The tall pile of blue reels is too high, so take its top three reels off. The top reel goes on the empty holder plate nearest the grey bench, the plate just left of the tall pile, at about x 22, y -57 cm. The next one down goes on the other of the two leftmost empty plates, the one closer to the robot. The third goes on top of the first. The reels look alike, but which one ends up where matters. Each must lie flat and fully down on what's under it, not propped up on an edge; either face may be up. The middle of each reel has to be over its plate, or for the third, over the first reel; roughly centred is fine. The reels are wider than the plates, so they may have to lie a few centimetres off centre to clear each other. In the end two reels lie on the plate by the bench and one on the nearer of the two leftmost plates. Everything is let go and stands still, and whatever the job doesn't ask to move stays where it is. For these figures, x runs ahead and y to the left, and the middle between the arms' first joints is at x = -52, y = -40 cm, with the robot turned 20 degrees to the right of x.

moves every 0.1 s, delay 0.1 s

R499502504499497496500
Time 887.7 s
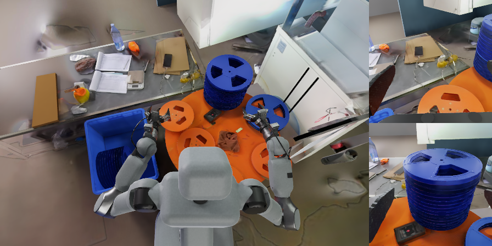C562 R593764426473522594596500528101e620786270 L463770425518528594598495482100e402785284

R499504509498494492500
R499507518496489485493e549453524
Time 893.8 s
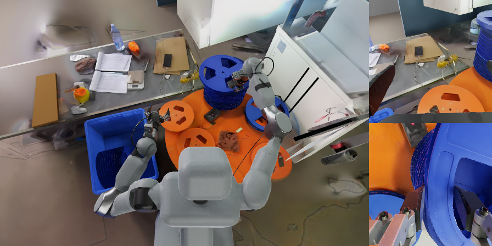C562 R568790466487596526462471588036e608726363 L463770425518528594598495482100e402785284

R437497472500489498490
R437498473500489498490
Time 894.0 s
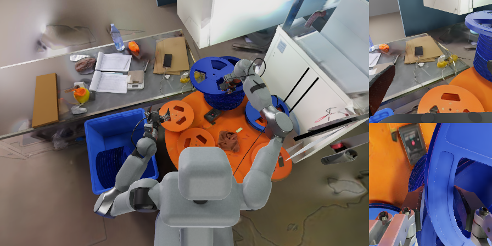C562 R556789461486596525456471585036e607725363 L463770425518528594598495482100e402785284

R433499473500489499490
R433500473500489500490e484490508
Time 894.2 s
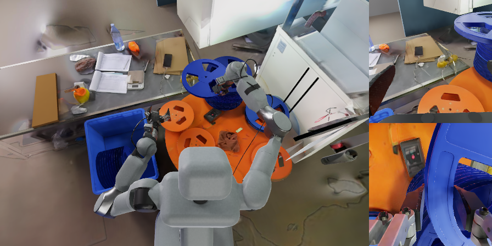C562 R543788456485596525450471582036e605724365 L463770425518528594598495482100e402785284

R435505473499489500490e481488509
R438508475500490498490
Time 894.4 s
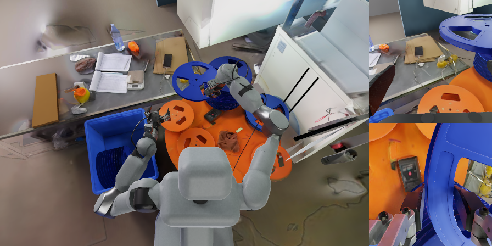C562 R530788451482596523445471578036e602723366 L463770425518528594598495482100e402785284

R443523478500490499490
R448536481500489499490
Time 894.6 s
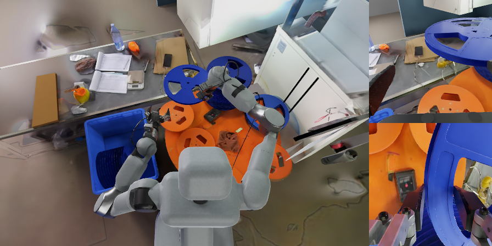C562 R517790448481595523440470574036e597723368 L463770425518528594598495482100e402785284

R465556485499490499490e480516506
R473564490499491499490e482519504
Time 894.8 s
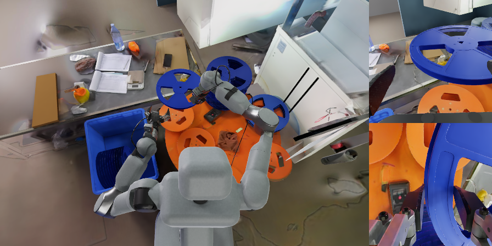C562 R509800445479595521434470569036e593726370 L463770425518528594598495482100e402785284

R488570495499493498490
R492572497499493499490
